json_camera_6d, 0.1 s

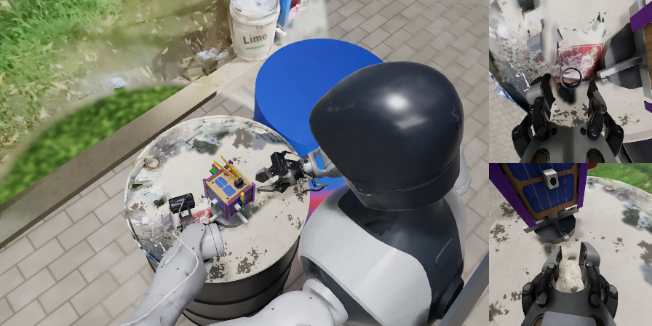R 47 66 1296, -93 33 19, -19 -84 51, 33. L -145 204 1225, -17 4 98, 94 -28 18, 65. Camera 1192, 0 -52 -86
{"right": {"position": [0.047, 0.066, 1.296], "rotation": [-0.327, -0.438, -0.838, -0.194, -0.836, 0.513], "gripper": 0.033}, "left": {"position": [-0.145, 0.204, 1.225], "rotation": [-0.287, -0.958, -0.008, 0.942, -0.284, 0.179], "gripper": 0.065}}

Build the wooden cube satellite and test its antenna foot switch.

{"right": {"position": [0.047, 0.066, 1.296], "rotation": [-0.327, -0.436, -0.838, -0.195, -0.837, 0.512], "gripper": 0.034}, "left": {"position": [-0.145, 0.207, 1.235], "rotation": [-0.279, -0.960, -0.006, 0.945, -0.276, 0.174], "gripper": 0.065}}
